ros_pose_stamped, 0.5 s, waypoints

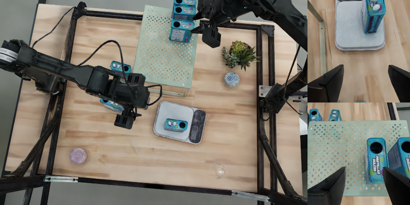R 184 -89 305, 3 64 -77, 100 -7 -2, 42. L -82 72 180, -7 -48 -87, -98 17 -1, 53. Camera -238 21 1010, 21 1 -98, 8 -100 1
right_pose: {position: {x: 0.1838, y: -0.0894, z: 0.3046}, orientation: {x: -0.691, y: -0.637, z: -0.243, w: 0.237}}
right_gripper: {position: 0.0425}
left_pose: {position: {x: -0.0816, y: 0.0724, z: 0.1800}, orientation: {x: 0.621, y: -0.742, z: 0.165, w: 0.188}}
left_gripper: {position: 0.0533}

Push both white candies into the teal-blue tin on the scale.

right_pose: {position: {x: 0.1838, y: -0.0894, z: 0.3045}, orientation: {x: -0.692, y: -0.637, z: -0.243, w: 0.237}}
right_gripper: {position: 0.0416}
left_pose: {position: {x: -0.0500, y: 0.2192, z: 0.1320}, orientation: {x: 0.572, y: -0.781, z: 0.145, w: 0.206}}
left_gripper: {position: 0.0545}
